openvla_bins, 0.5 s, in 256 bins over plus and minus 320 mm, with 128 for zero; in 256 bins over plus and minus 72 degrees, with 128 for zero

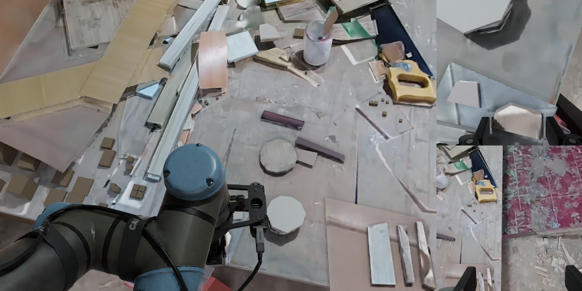R 424 -40 348, 21 2 98, 96 16 -21, 88. L 4 179 756, 13 49 86, 2 87 -49, 60. Camera 767, -13 -49 -86

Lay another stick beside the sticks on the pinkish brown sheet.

128 128 128 128 128 128 255 143 82 131 130 136 142 106
